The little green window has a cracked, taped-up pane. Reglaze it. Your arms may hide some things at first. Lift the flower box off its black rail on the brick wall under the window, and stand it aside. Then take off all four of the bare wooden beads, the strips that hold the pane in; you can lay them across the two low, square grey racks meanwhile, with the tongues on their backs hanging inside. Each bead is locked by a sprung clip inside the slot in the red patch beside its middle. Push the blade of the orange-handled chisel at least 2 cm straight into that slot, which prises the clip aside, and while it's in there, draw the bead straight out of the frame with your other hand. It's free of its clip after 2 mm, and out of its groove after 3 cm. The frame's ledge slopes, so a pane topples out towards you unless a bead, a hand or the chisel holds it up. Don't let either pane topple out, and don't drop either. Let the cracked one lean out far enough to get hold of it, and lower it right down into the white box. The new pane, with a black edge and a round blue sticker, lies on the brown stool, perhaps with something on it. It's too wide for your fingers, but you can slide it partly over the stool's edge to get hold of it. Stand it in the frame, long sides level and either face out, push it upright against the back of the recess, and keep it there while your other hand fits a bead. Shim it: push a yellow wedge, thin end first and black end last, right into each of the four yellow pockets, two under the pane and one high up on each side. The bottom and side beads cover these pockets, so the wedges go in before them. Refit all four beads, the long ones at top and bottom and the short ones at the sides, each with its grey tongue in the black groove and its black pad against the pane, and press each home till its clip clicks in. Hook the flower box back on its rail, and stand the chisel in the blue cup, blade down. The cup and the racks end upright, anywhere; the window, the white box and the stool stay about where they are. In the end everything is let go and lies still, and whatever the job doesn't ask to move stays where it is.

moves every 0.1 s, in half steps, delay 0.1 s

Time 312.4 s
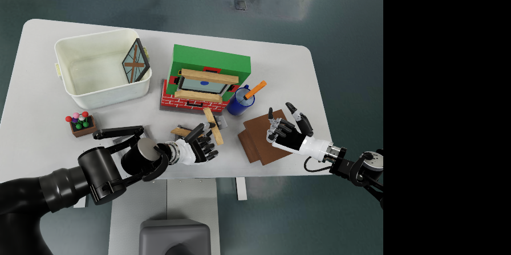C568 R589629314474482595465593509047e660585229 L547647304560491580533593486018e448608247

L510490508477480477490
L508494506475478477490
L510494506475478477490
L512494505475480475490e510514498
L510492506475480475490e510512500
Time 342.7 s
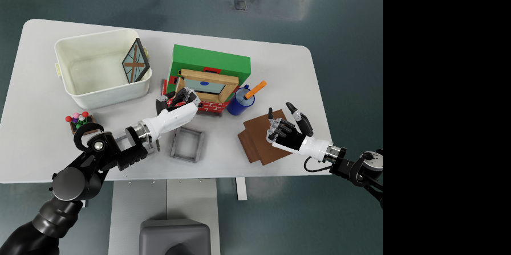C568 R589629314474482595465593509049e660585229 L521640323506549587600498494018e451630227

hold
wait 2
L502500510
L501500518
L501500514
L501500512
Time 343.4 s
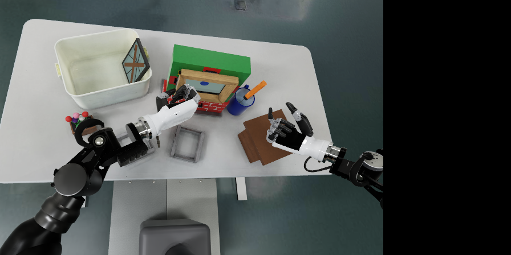C568 R589629314474482595465593509049e660585229 L521640325506549587600498494018e452630229

L501500512
L501500512
L502500510
L502500510
L502500510
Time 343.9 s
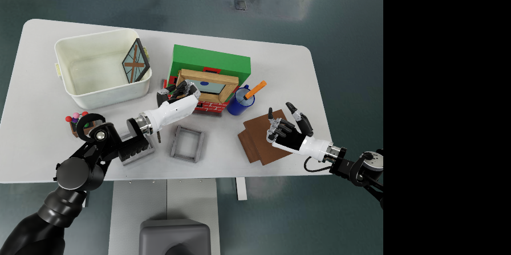C568 R589629314474482595465593509049e660585229 L521640328506549587600498494018e453629231

L502500510
L500500506
hold
hold
hold
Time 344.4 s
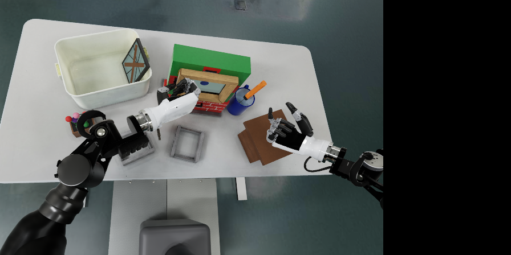C568 R589629314474482595465593509049e660585229 L521640330507550587600498494018e453629232

hold
L500500498
L500500494
L500500490
L500500492
L500502494
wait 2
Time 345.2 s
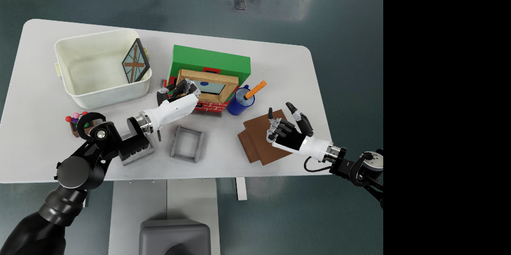C568 R589629314474482595465593509049e660585229 L521640329506549587600498494018e453629232

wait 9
L500502496500502500520
L500502496500502500520
L500502498500502500513
hold
hold
hold
hold
hold
hold
hold
hold
L499496472500500500540
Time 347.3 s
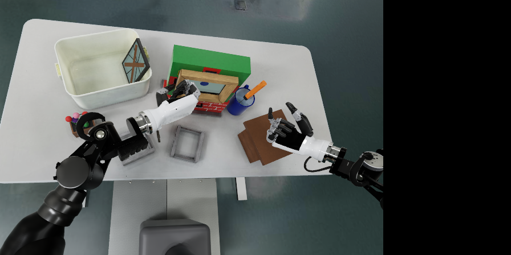C568 R589629314474482595465593509049e660585229 L521640328507549587600497493028e452629230

L498494446500500500540
L472510443498494500539
L450524452494488500523
L452528462494488500512
L451530470494488500500e488510445
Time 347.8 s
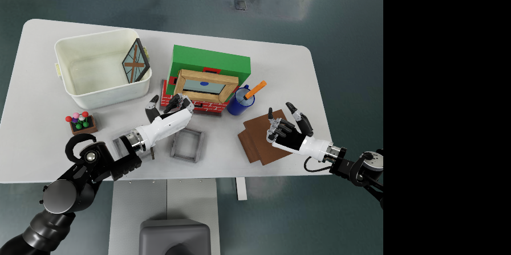C568 R589629314474482595465593509049e660585229 L516641318504550586600497498083e447631221

L441534473494486500500e490508444
L439540471492488500500
L437540475494488500500
L435540477494486500500
L435542477492486500500
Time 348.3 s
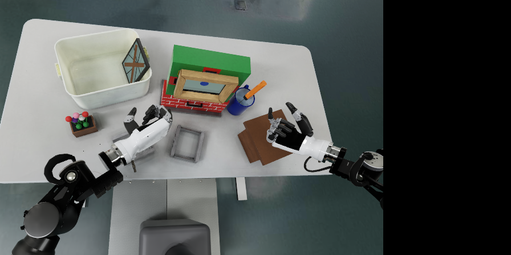C568 R589629314474482595465593509049e660585229 L501648312495554584599496509084e444631208

L435540477492486502500
L435538477494486502500
L435538477494486500500
L435540477492486500500
L435538475492486500500
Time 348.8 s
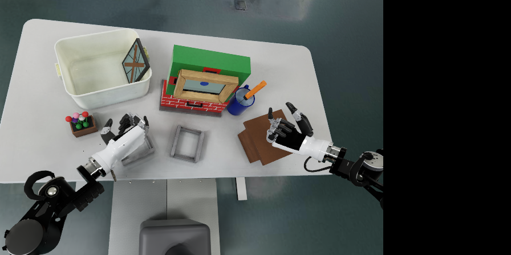C568 R589629314474482595465593509049e660585229 L485657307485558580598496521084e441628198

L437536475494486500500
L437538475492486502500
L439538475492486502500
L445532478494488500500
L461524482496490500500
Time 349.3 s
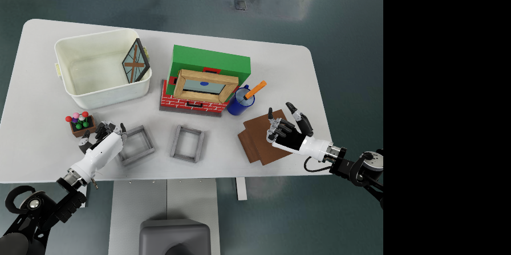C568 R589629314474482595465593509049e660585229 L470665302476562575594497533084e440626192

L469518487496492500500
L470516489498494500500
L472514491498494502500
L476512491498494502500
L480510493
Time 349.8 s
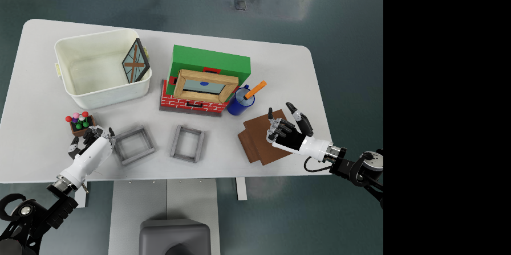C568 R589629314474482595465593509049e660585229 L462669299472563572592497539084e439625189

L484510495498496500500
L488506495
L488504495
L488506495498498500500
L488506495
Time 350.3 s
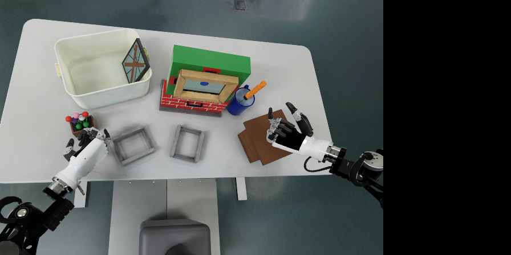C568 R589629314474482595465593509049e660585229 L459671298470564571591498541084e439624188

L490504498498498502500
L494502498
hold
hold
hold
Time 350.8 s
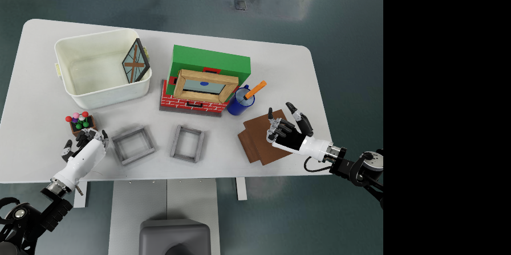C568 R589629314474482595465593509049e660585229 L458672297469565570591499542084e439624188

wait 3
L491510514
L487516525502504502500
L491514528
L493510524500504500500
L495510518
L497510516
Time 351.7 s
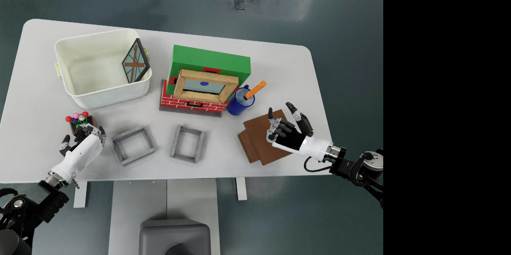C568 R589629314474482595465593509049e660585229 L455675302470564570592500540084e439626193

L499510512
L502508510
L502506508e493494514
L502506508e491494514
L492504510
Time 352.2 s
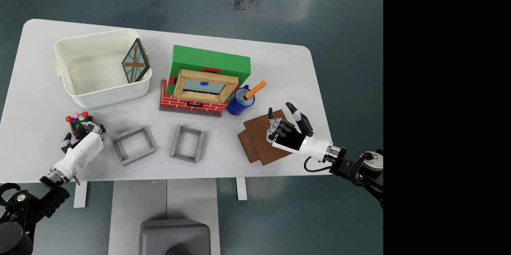C568 R589629314474482595465593509049e660585229 L454678304471565570592500539084e439626196

L496504508
L502502504
L504500502
L504502500
L504502500
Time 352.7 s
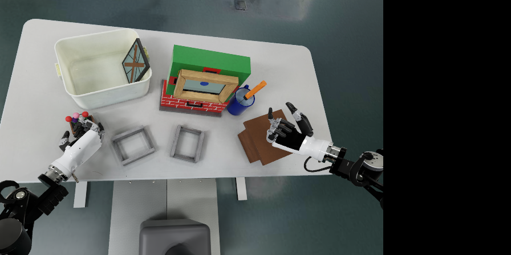C568 R589629314474482595465593509049e660585229 L453678305470564570592500539084e439626198

L504500500
hold
L502500500500500500460
L502500500500500500460
L502500500500500500460
L500500500500500500460
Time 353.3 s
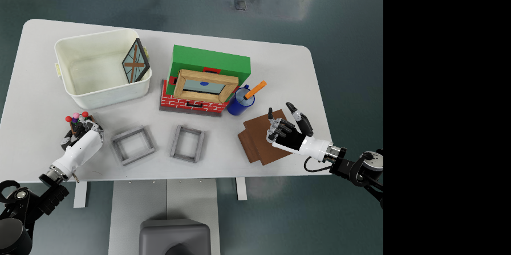C568 R589629314474482595465593509049e660585229 L454678305470564570592500539065e439626198

L500500500500500500460
L500500500500500500460
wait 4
L504468500
L508434500
L532442503504508502490
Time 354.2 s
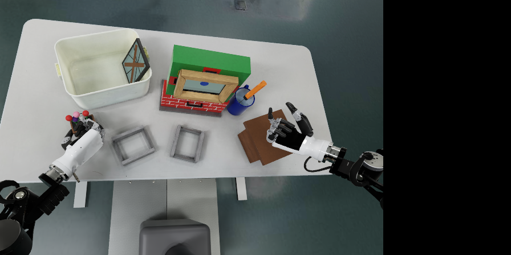C568 R589629314474482595465593509049e660585229 L455674305470565570592499539065e438625197

L556472504506514502490
L568484509506514500490
L546484510504510500490
L548486512504508500490
L559486515504510500490
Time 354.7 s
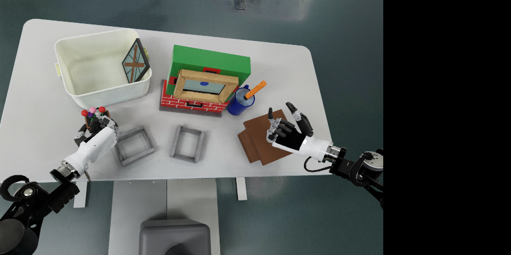C568 R589629314474482595465593509049e660585229 L467668307476562575595499530065e438625198

L573482515504512498490
L549484514502508498490
L550488512502508498490
L562490511500508500490
L576488511500510498490
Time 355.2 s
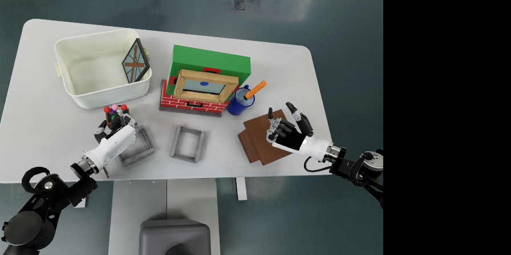C568 R589629314474482595465593509049e660585229 L482666309483562577597499522065e440628202

L552488510502506498490
L550490508502506498490
L564494505500508500490
L576492503500510498490
L552490504500508498490e528522511
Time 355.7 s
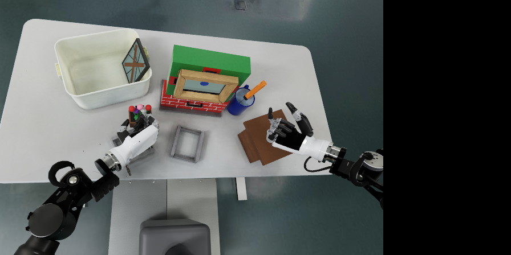C568 R589629314474482595465593509049e660585229 L497665310489562577599499515065e445632207

L550492504500508500490e532522511
L568498501500508498490
L578496501500510498490
L552494502500506498490
L550492508500506498490
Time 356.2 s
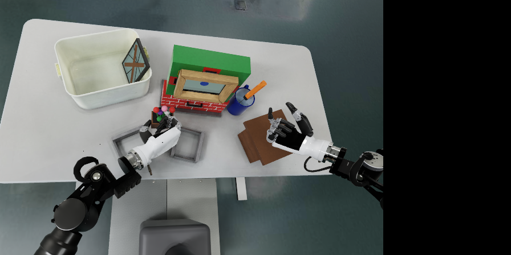C568 R589629314474482595465593509049e660585229 L513664310495563577600499508065e452637211

L564498509500508500490
L570494509500508500490
L552494508
L542494510500504500490
L536496508
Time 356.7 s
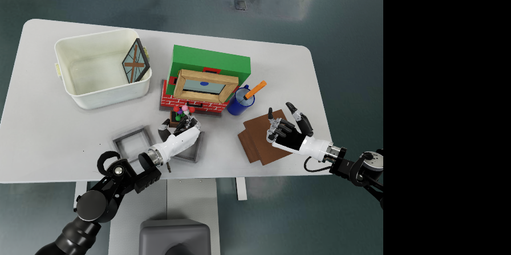C568 R589629314474482595465593509049e660585229 L526664312499564577600499502065e459639217

L532494507500504500490
L528496505
L522498505
L518498505
L514498505500502500490
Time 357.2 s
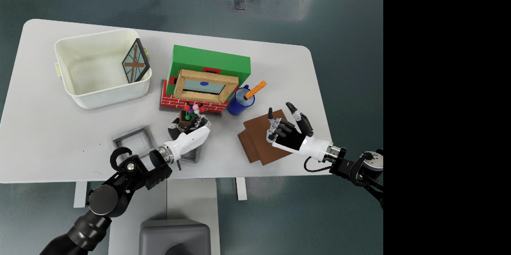C568 R589629314474482595465593509049e660585229 L533664313500564577600500500065e462640220

L512498503
L512498503
L512498503e495494514
L510498502e493492514
L500496506
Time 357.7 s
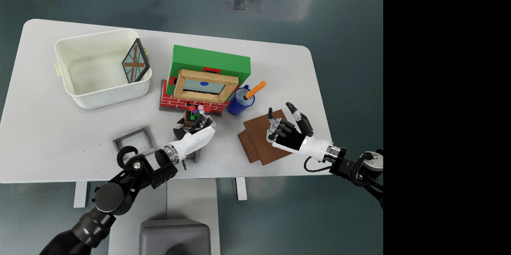C568 R589629314474482595465593509049e660585229 L537664313501565576600499499065e463639223

hold
hold
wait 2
L499500514500502500490
L501500526
L501498532
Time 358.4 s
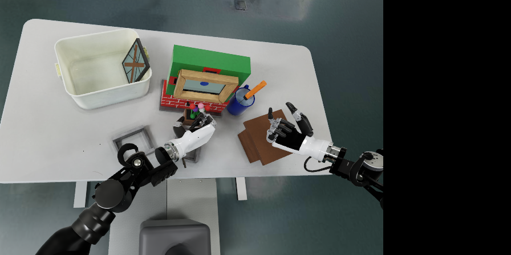C568 R589629314474482595465593509049e660585229 L536664315501565576600500499065e463638225

L505498530
L503508520
L504516506
L502512502
L500512502
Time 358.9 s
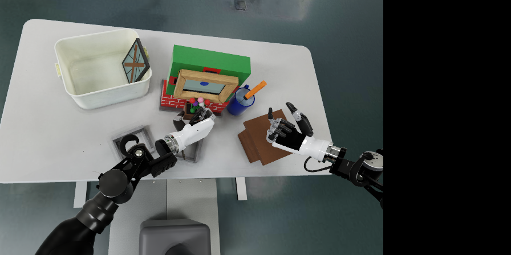C568 R589629314474482595465593509049e660585229 L537666320502564577600499498065e465638228

L498514502
L498514502
L498512502
L498510502e494494506
L496510502e494494508
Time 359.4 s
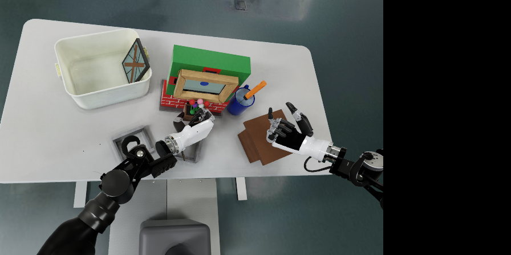C568 R589629314474482595465593509049e660585229 L537669319502564576600499498065e466638228

L496508504
L498508502
L498504502
hold
hold
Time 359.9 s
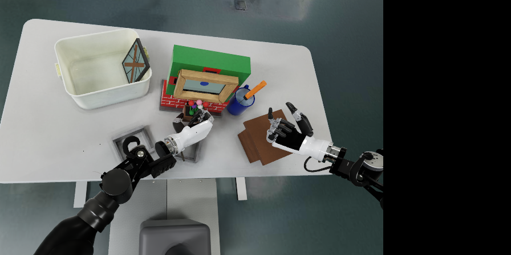C568 R589629314474482595465593509049e660585229 L537671320502564577600499498065e465637229

hold
L498502502500500502528
L498502502500500502528
L498502502500500500521
L500502500500500500505
hold
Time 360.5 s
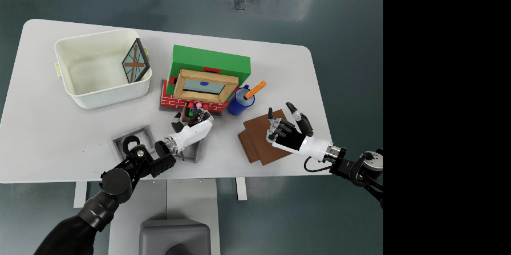C568 R589629314474482595465593509049e660585229 L537671320502564577600500498084e465637229

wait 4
L499480482
L500460464
L484452459
L472454459
L453464468
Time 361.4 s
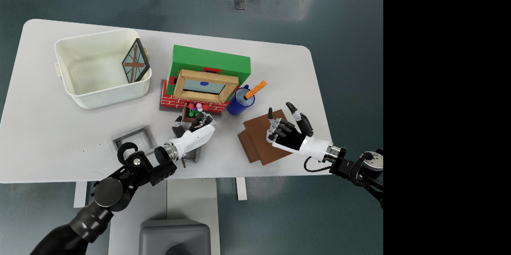C568 R589629314474482595465593509049e660585229 L536663313502564577600499498084e461637225

L447474478
L449484486e477498467
L470492491e497506474
L483496487
L480490489
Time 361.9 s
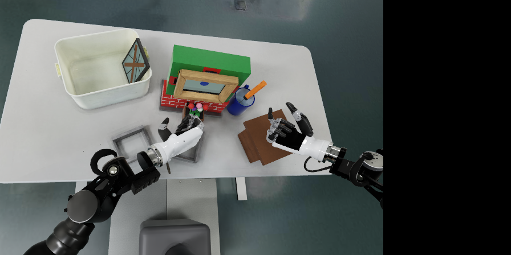C568 R589629314474482595465593509049e660585229 L526657309502564577600500498084e454636218

L476490493
L480494493
L484494495e499504486
L486496495e503506486
L492498494
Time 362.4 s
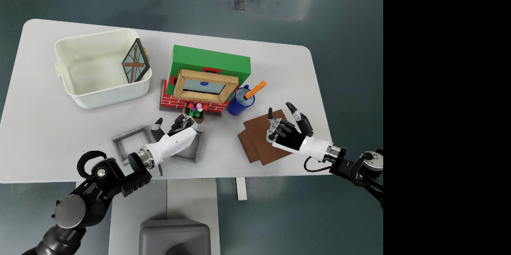C568 R589629314474482595465593509049e660585229 L521655308501564577600500498084e452636215

L492496494
L490496496
L490496496
L492496498
L496498500
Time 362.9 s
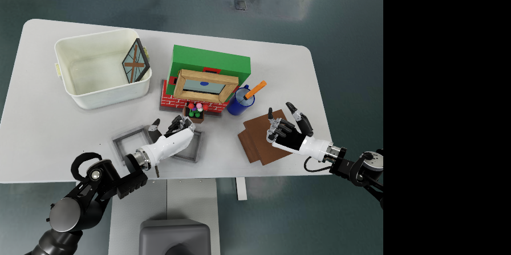C568 R589629314474482595465593509049e660585229 L519654307502564577600500498084e451636213

hold
hold
hold
hold
hold
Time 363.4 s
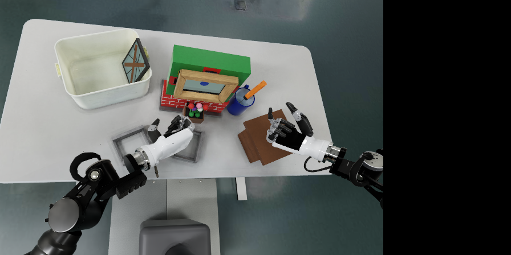C568 R589629314474482595465593509049e660585229 L519653307502564577600500498084e451635213

hold
hold
hold
hold
hold
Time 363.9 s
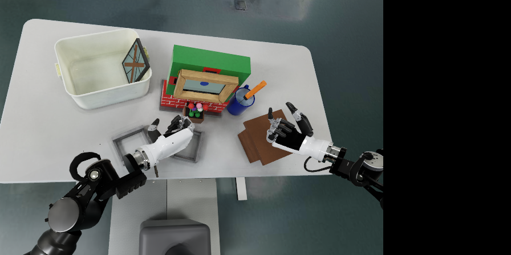C568 R589629314474482595465593509049e660585229 L519653307502564577600500498084e451635213

hold
hold
hold
hold
hold
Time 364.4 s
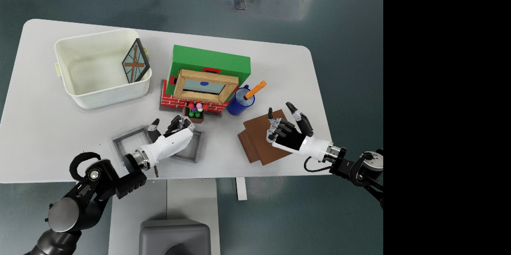C568 R589629314474482595465593509049e660585229 L519653307502564577600500498084e451635213

done
